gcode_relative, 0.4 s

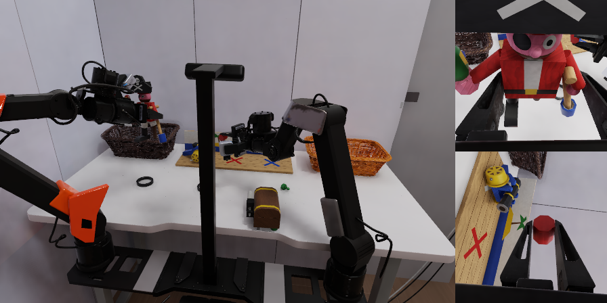R 367 29 157, 58 80 -15, 8 12 99, 23. L 217 224 271, 88 -34 -34, -31 -94 14, 78. Camera -556 -117 520, 90 13 -41, 14 -99 1

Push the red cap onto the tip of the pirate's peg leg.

T1 G91 G1 X-16.7 Y42.8 Z6.2 A-3.0 B-11.5 C11.5 S0.0
T2 G91 G1 X0.0 Y0.0 Z0.0 A0.0 B0.0 C0.0 S36.4
